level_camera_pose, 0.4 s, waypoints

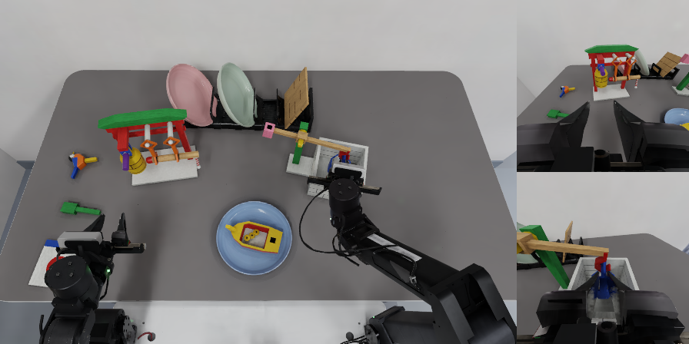R 225 747 398, 18 34 92, 98 1 -19, 14. L -311 691 233, -2 33 94, 100 0 2, 39. Camera 880, 1 89 45, 100 -1 0
R556687349518534592598501481014 L422673308498533594600500502039

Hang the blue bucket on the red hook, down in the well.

R556690349518534592598501481000 L422673308499533594600500502040
